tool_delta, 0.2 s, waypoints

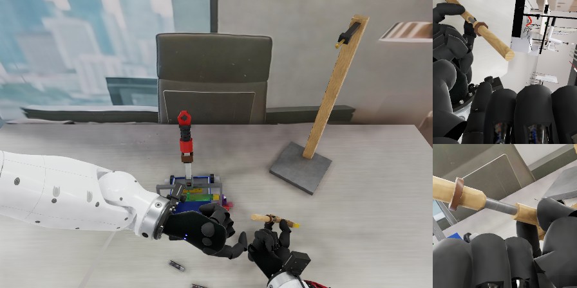R 158 619 316, 53 -10 84, 79 -30 -53, 10, tips -11 -139 187, -4 -152 186, -19 -117 104, -8 -115 99, 5 -116 88. L 39 531 249, 60 71 37, 77 -39 -50, 30, tips -20 136 200, -15 169 193, -13 122 113, 1 121 103, 13 122 90. Camera 695, 0 73 69, 100 0 0

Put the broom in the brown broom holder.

R506492495504506495490t499501501i500500500r500500500 L500499500500500500499t500499500i500500500
